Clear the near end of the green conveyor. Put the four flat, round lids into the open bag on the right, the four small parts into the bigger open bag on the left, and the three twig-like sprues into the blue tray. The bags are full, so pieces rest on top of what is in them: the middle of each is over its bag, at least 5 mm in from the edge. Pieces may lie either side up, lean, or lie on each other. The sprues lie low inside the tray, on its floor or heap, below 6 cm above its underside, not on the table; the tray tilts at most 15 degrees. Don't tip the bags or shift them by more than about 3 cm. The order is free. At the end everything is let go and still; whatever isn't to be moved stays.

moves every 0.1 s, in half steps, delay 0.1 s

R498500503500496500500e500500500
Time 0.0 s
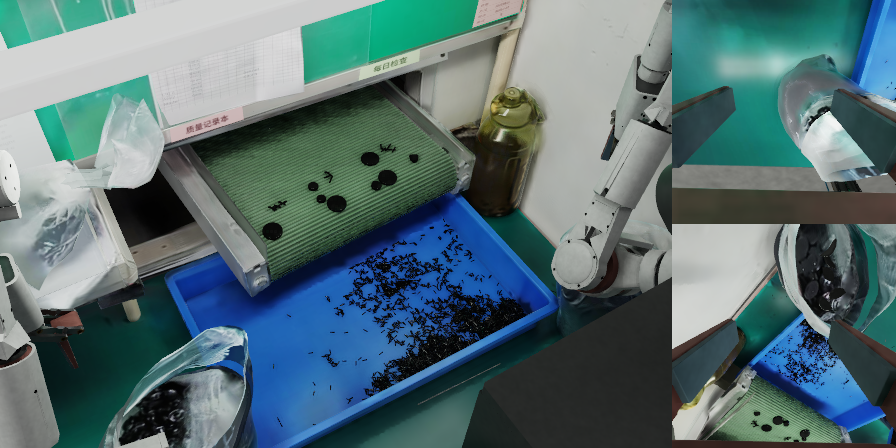C549 R599685432499600502470501405078e578675385 L412684349501600501586498551080e433677309

R484498516504480497500e497498498
R470498529507462495500e494498494
R454498541508446493500e492496493
R438496550509432492500e490496494
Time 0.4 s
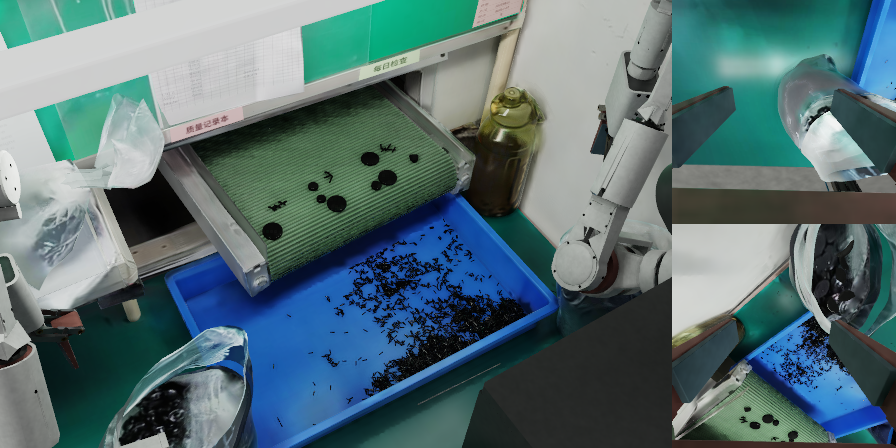C549 R596685436502600505488505401078e578675385 L412684349501600501586498551080e433677309

R420498556512420491500e491496492
R404500556513410489500e490496490
R386504551511404488500e487496490
R371506542511400488500e487496490
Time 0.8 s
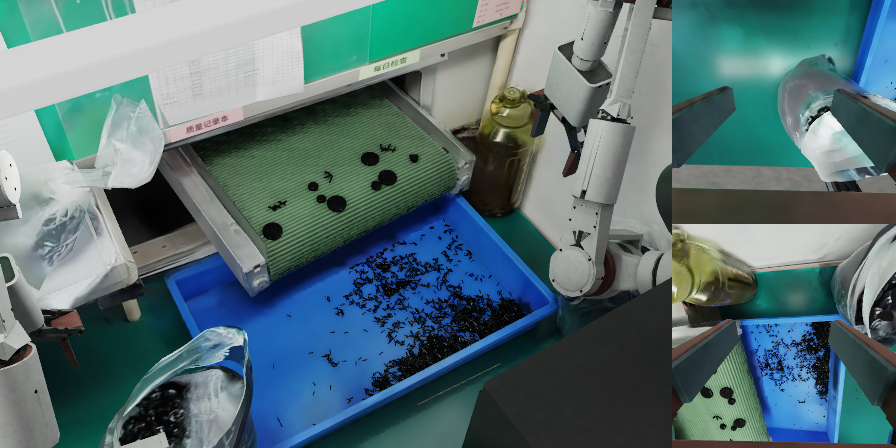C549 R579686448503599515548511413078e576675383 L412684349501600501586498551080e433677309

R361510532510400490500e489496491
R354516519509400492500e489496491
R353522504509402492500e488496489
R354524491508408493500e488496489
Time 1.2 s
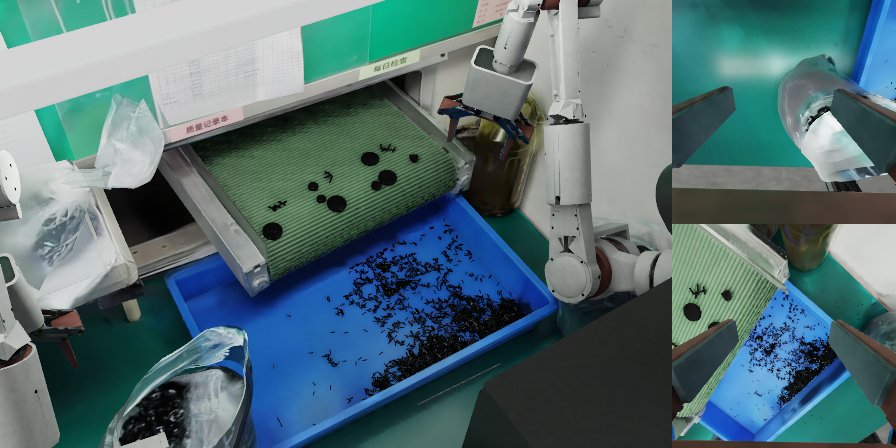C549 R551689454497597522595510471078e575674382 L412684349501600501586498551080e433677309

R363528478506416494500e489496491
R378528472505426496500e491496492
R396526469504436497500e492496493
R416520469504448497500e492496493
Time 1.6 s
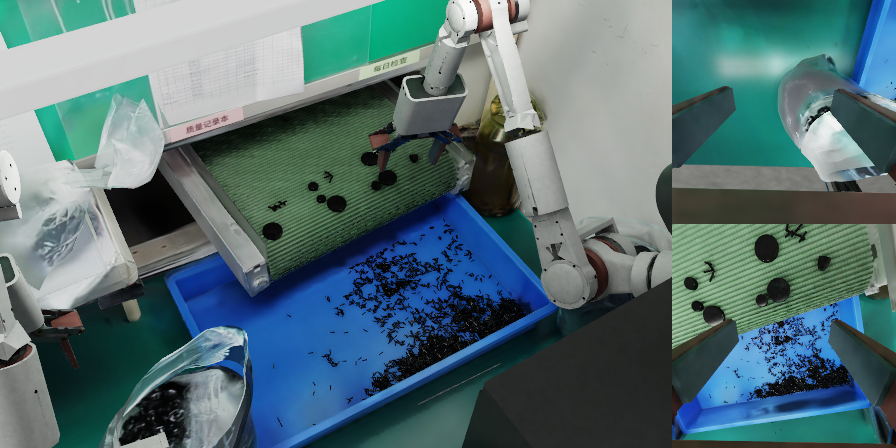C549 R527695451488597522597506524078e573674380 L412684349501600501586498551080e433677309

R437514474503462499500e494496494
R460508482500478500500e495496497
R482502492500492500500e497498498
R490496497
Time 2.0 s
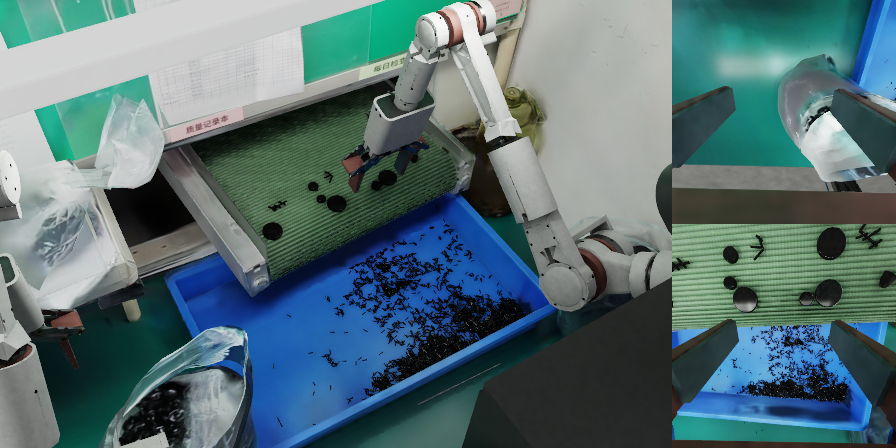C549 R514699447484597519586505550078e572674379 L412684349501600501586498551080e433677309

R492496498
R492496498
R493496496
R495496497
R497498498
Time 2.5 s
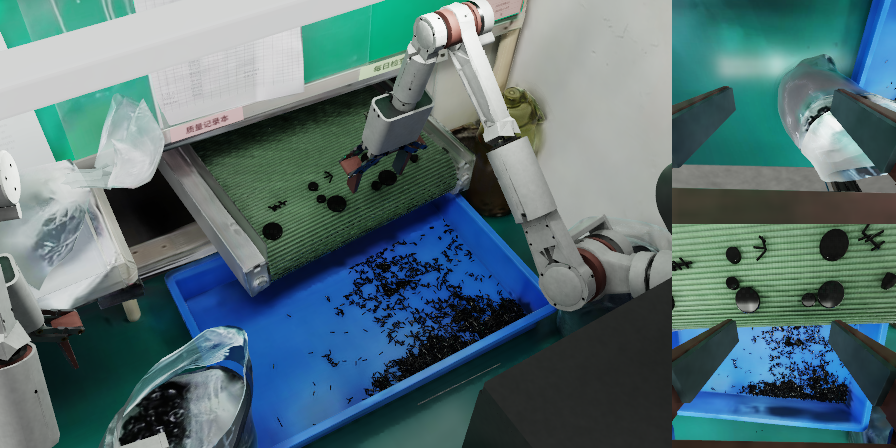C549 R514699447484597519586505551078e572673379 L412684349501600501586498551080e433677309

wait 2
R487500502502490501500e500498504
R459504507504468500500e502492517
R435508509509446500500e506486531
R430512511510436499500e509484537
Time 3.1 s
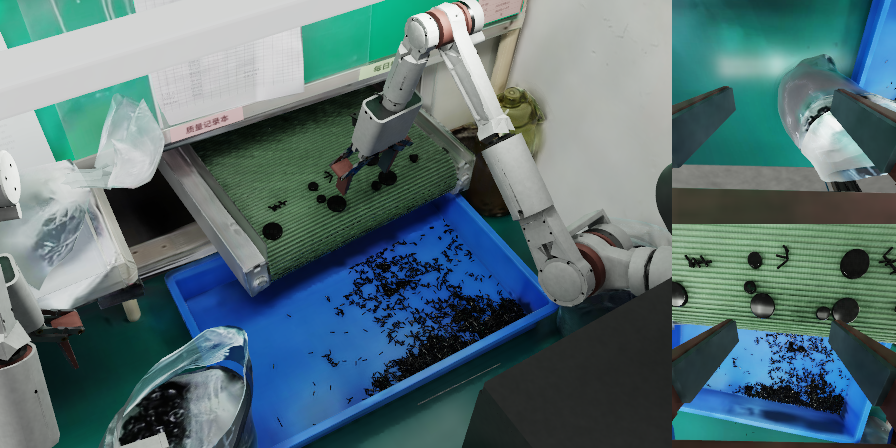C549 R507699447479596518575504566078e572672381 L412684349501600501586498551080e433677309

R440514510509444500500e507482536
R462508506504464500500e505488524
R489504503503488499500e501494510
hold
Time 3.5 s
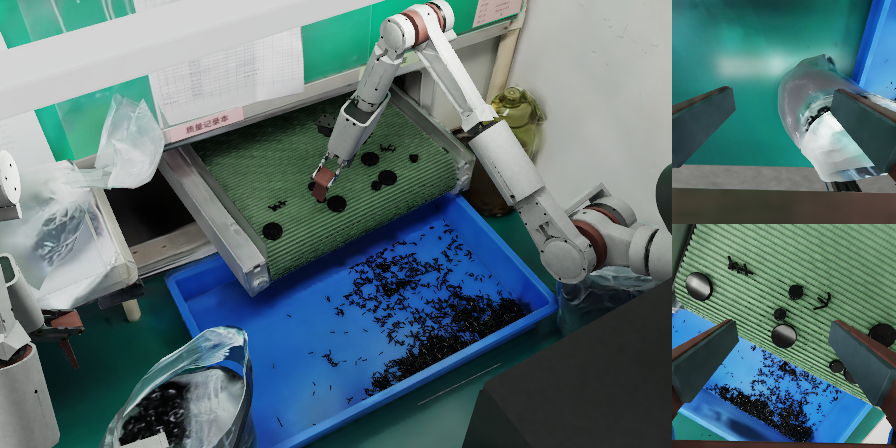C549 R496701448474595515549500587078e573669387 L412684349501600501586498551080e433677309

hold
hold
hold
R496510500500500500460
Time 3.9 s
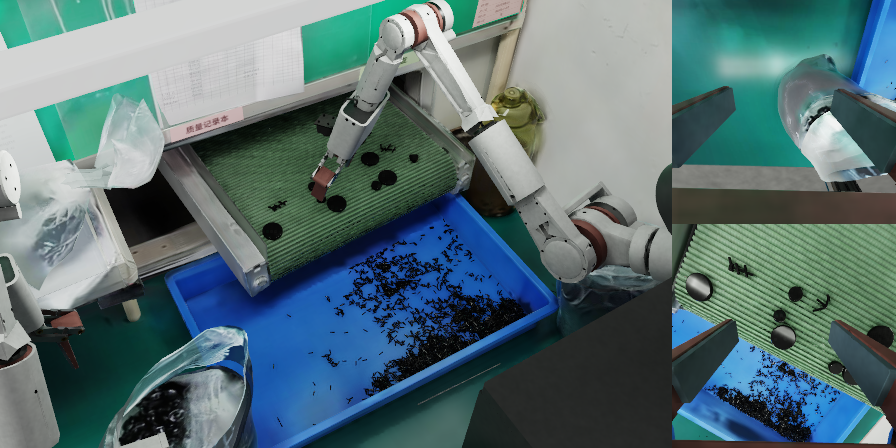C549 R496701448474595515549500587078e574669387 L412684349501600501586498551080e433677309

R490518501500500500460
R488522500498500499460
R488522500498500499477e512502516
R488520500500500500493e513504517
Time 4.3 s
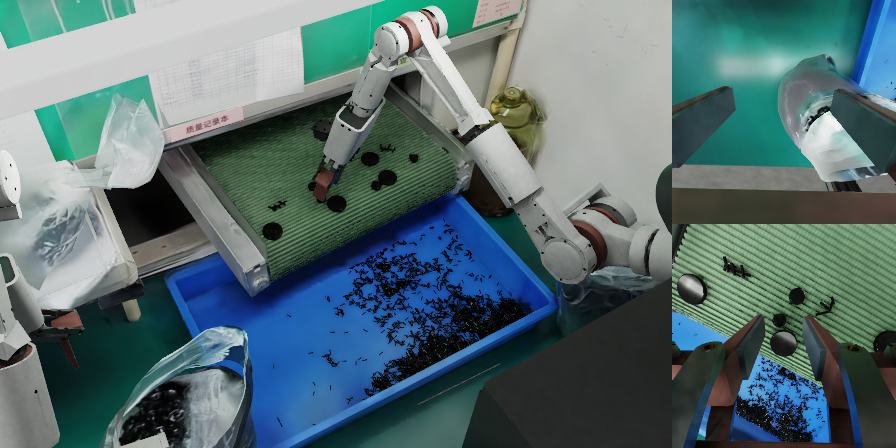C549 R494705448473595515549500587032e574670387 L412684349501600501586498551080e433677309

R495518504
R496512500
R496512500
R496514503
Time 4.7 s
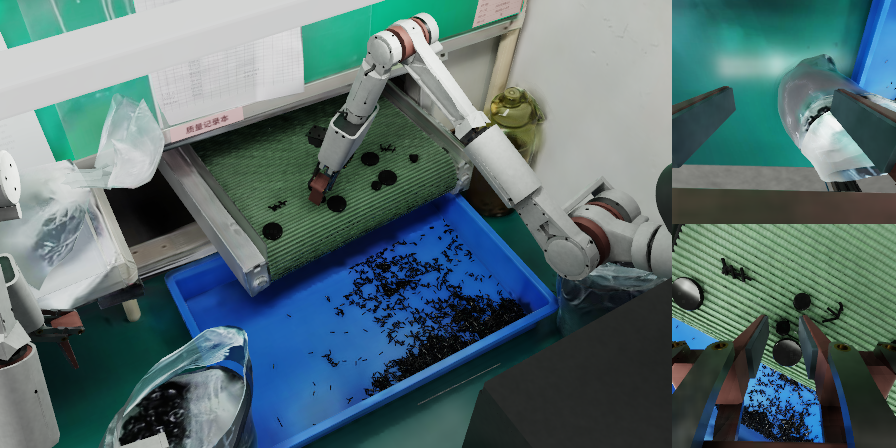C549 R492708449473595515549500587028e575670389 L412684349501600501586498551080e433677309

R496514503e513502514
R499508502500500500479e513502514
R503504504501500498479
R500500500500498500486
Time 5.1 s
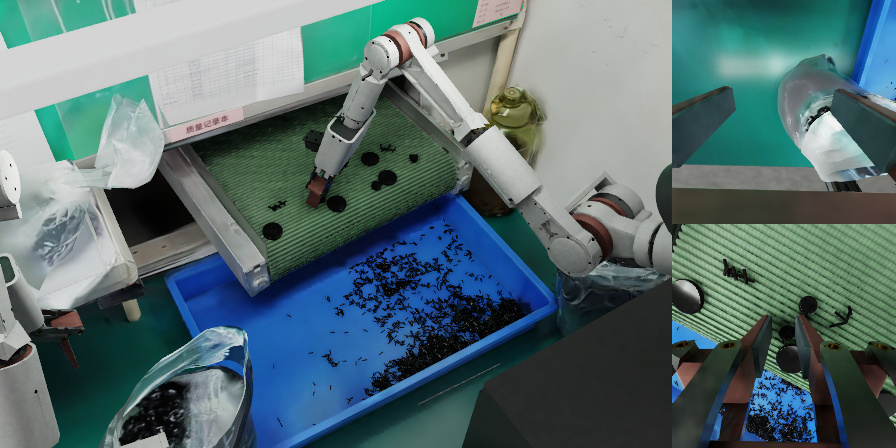C549 R491709448473595514548501587018e576670390 L412684349501600501586498551080e433677309

R502502501500500500494
R502502501500500500494
R502500501500500500494
R504490500
R506480497
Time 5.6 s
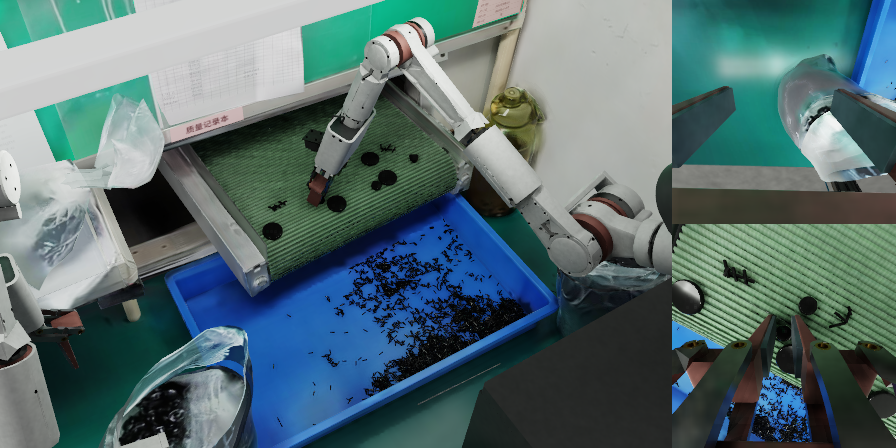C549 R491709449473595514548501587014e576670390 L412684349501600501586498551080e433677309

R507474495
R506472497
R505476498
R501486498e508496514
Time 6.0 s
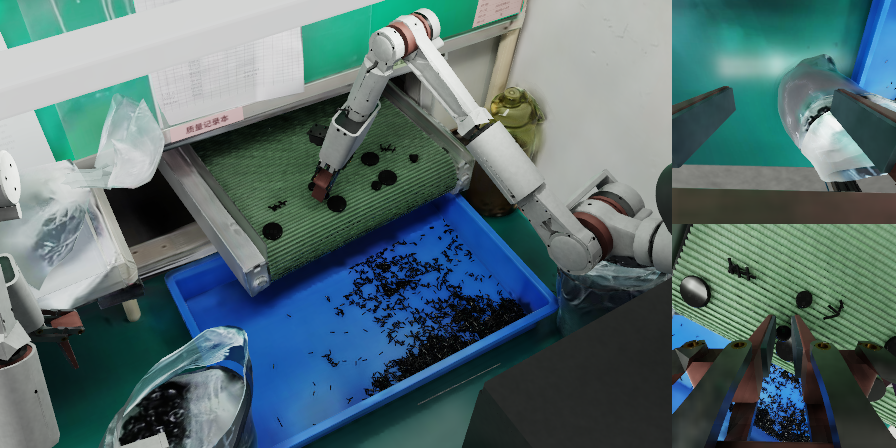C549 R493705448473595515548500588014e577670391 L412684349501600501586498551080e433677309

R498496499e508498511
hold
hold
hold
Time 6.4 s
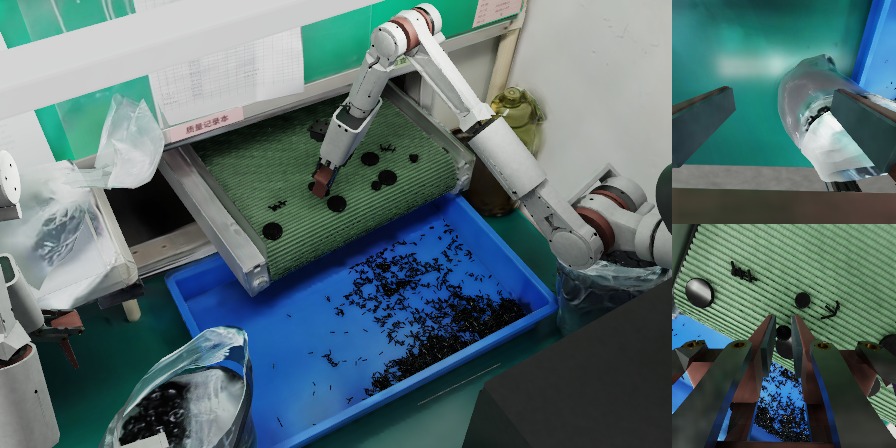C549 R493704448473595515548500588014e577670392 L412684349501600501586498551080e433677309

R486490485503496504490e498504495
R449468444508484511490e494510483
R405438384512466523490e489518466
R377416318516452532490e486526451
R376400256516440537490e487530442
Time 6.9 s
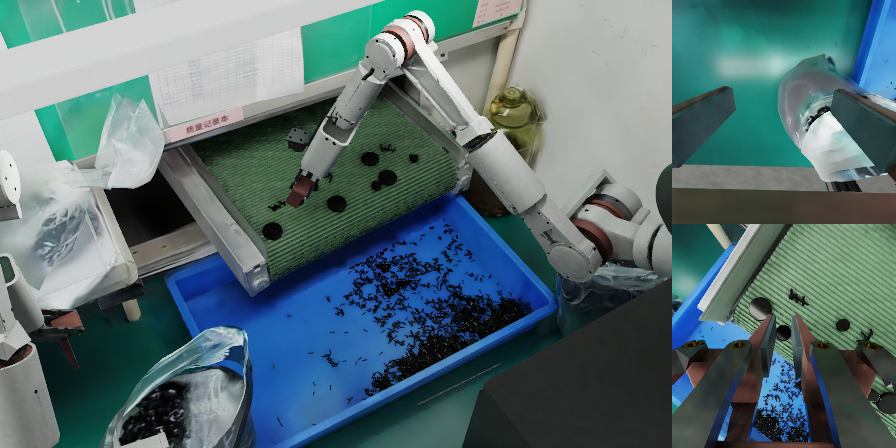C549 R479694431459590515533499594014e576672388 L412684349501600501586498551080e433677309

R396394207515432538490e486528439
R435400188513432537490e489528439
R476416201509436533490e490524444
R504436257504448525490e492516457
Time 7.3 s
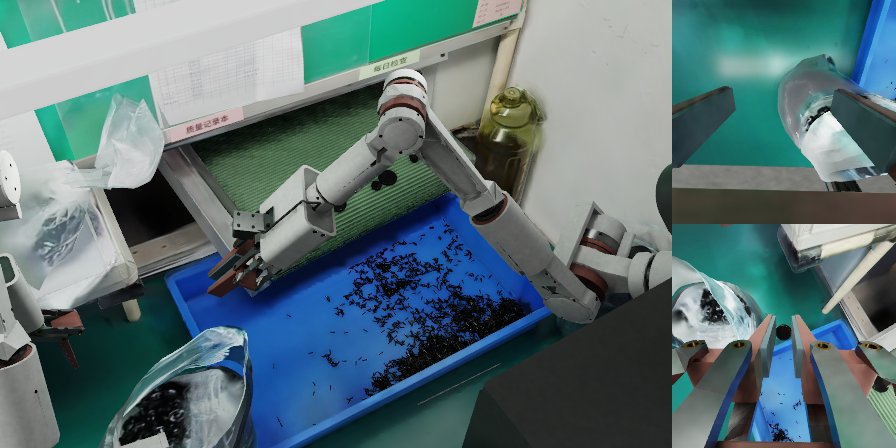C549 R461673371433574497486492599014e573677376 L412684349501600501586498551080e433677309

R513462351501468514490e495510472
R507486442502488505490e497502489
R501498489
hold
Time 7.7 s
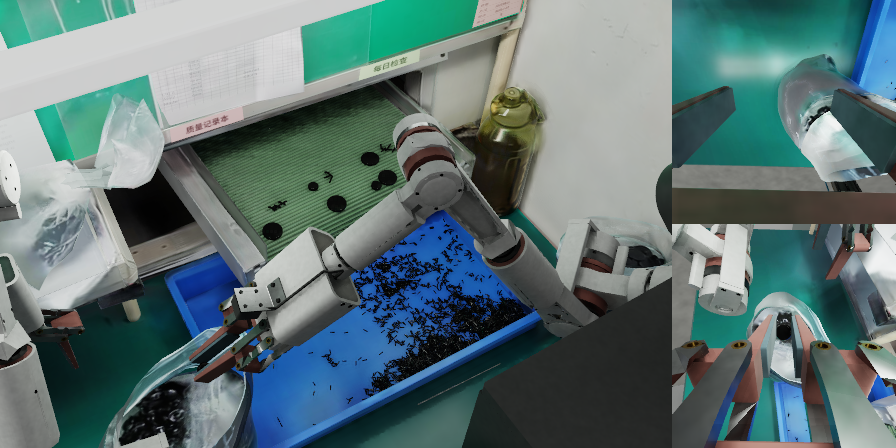C549 R462666344428568483468489594014e573680371 L412684349501600501586498551080e433677309

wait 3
R488516500497502498490e503504495
R463562500489506496490e514522480
R443618500482510495490e527540465
R441656499482514492490e534548455
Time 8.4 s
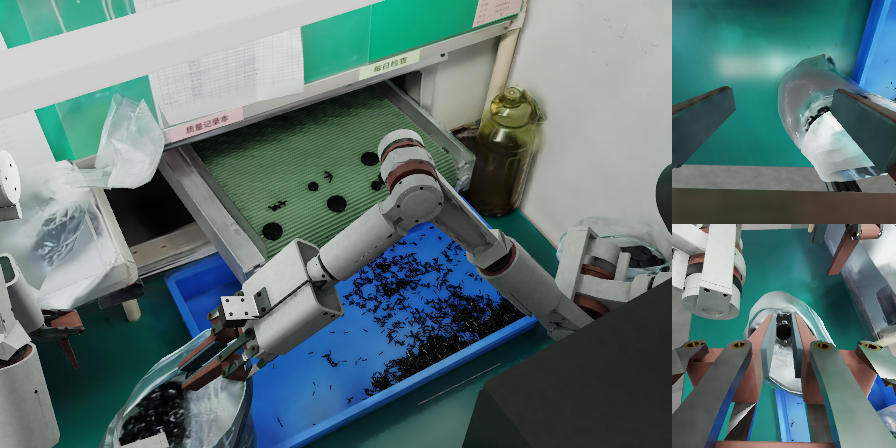C549 R456674344428567482471494595014e574682368 L412684349501600501586498551080e433677309

R456658496483514490490e534542457
R479612493488508493490e523528472
R495548497496504495490e510512487
R500510500
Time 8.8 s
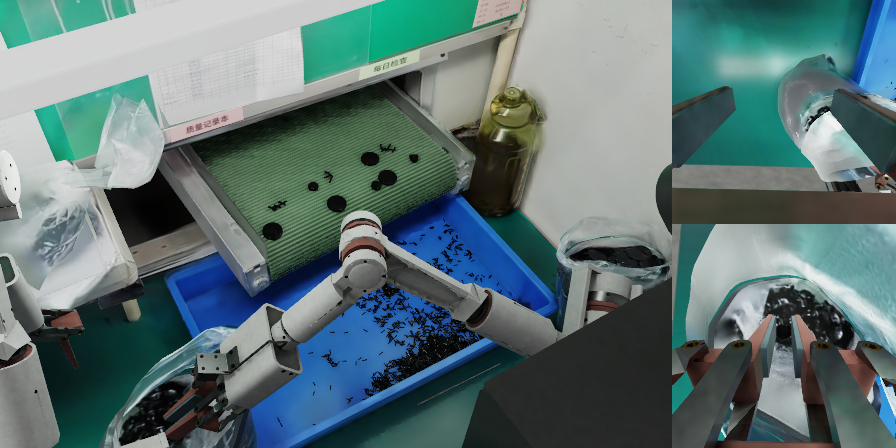C549 R449701344430569481478505597014e580689361 L412684349501600501586498551080e433677309

hold
hold
hold
R500500500500500500515
R500500500500500500515
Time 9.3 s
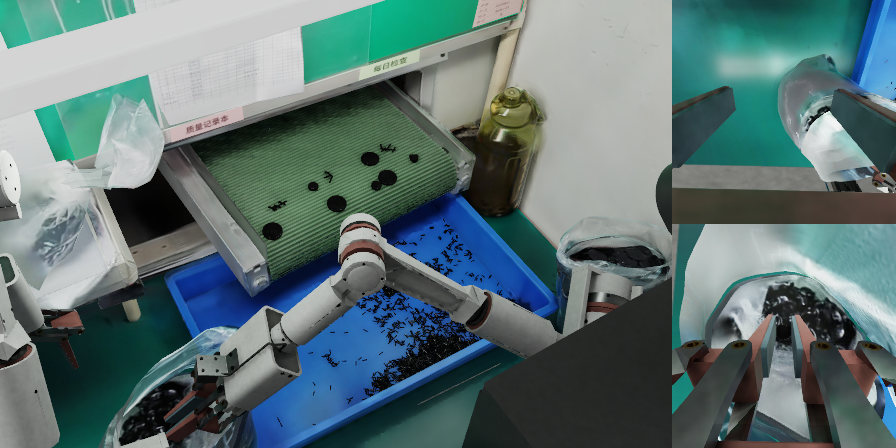C549 R448701344430569481478505598015e580690361 L412684349501600501586498551080e433677309

R500500500500500500513
hold
hold
hold
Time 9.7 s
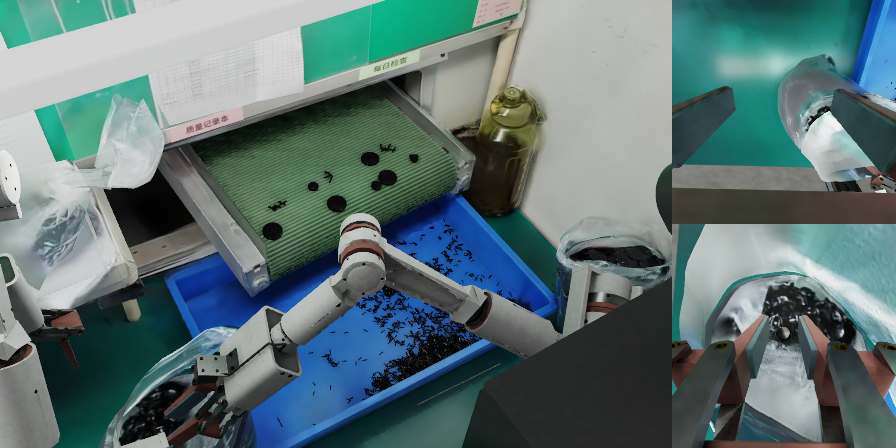C549 R448701344430569481478505598027e580690361 L412684349501600501586498551080e433677309

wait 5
R506476497496500503500e499498502
R525418493490500506500e494494503
R550360494484502507500e487486507
R566336496482502511500e483482509
R570354498485502510500e484484507
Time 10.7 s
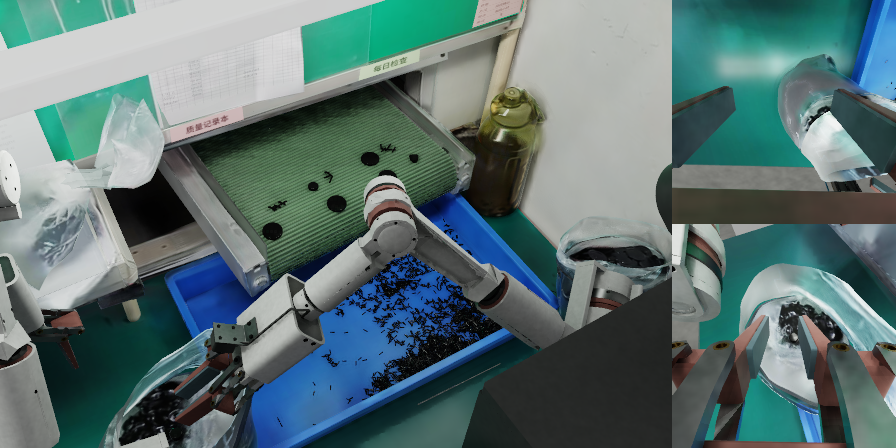C549 R456681343428565476479512597027e579688362 L412684349501600501586498551080e433677309

R552408502492502507500e490488506
R520462502e496496503
R503492502
hold
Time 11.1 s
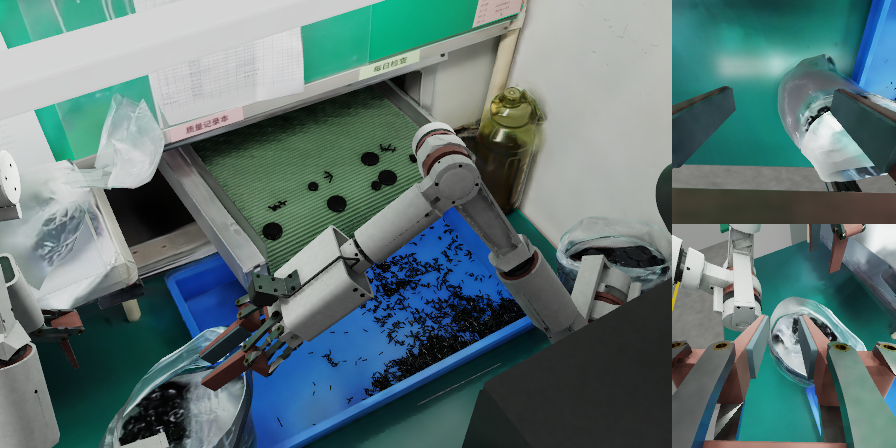C549 R464665342425560474479517596027e577686363 L412684349501600501586498551080e433677309

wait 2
R495508520499504497500e500498504
R482530581500520488500e495490518
R472558659498538478500e491480536
R480580723499554469500e489470551
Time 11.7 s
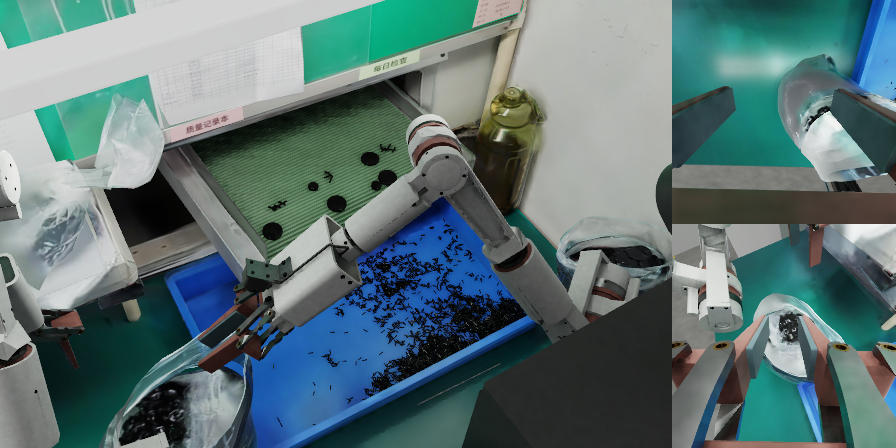C549 R462669354426565481490518598027e576684366 L412684349501600501586498551080e433677309

R500592764497564464500e486460561
R530594781497570461500e486452566
R563590775496570459500e487446568
R588580747495566460500e488444567
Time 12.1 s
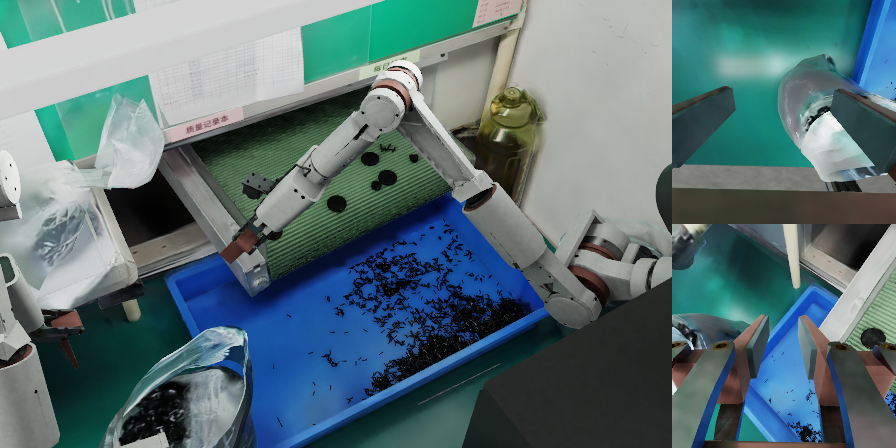C549 R463687402441580508535517592027e574678376 L412684349501600501586498551080e433677309

R601566708497558464500e490446559
R598550661497548469500e493452549
R579532611497536477500e495462536
R548516562498520487500e499478522
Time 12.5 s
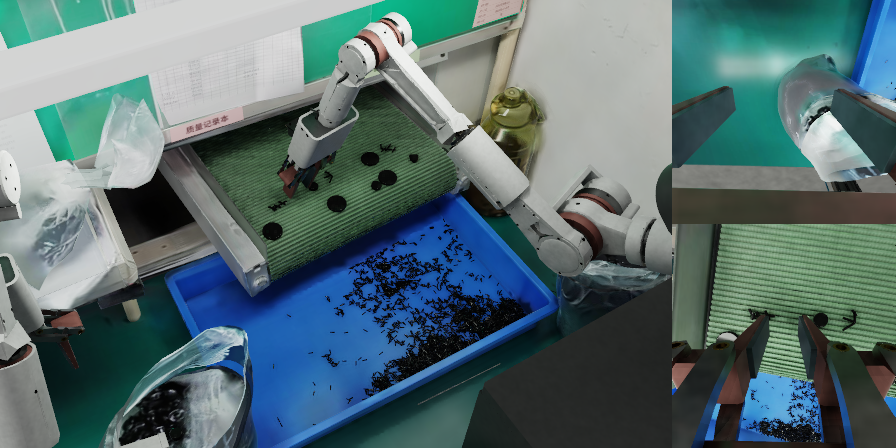C549 R483702447473593525574504567027e572667388 L412684349501600501586498551080e433677309

R519506522500506496500e500492509
R504500505
hold
hold
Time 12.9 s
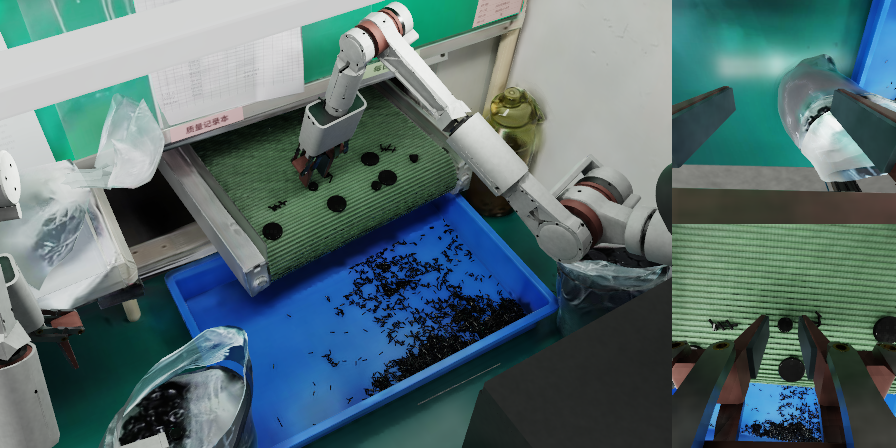C549 R489704455480594527580500560027e572664391 L412684349501600501586498551080e433677309

hold
R499508502
R498516503
R501520503
R501520503
R501512503
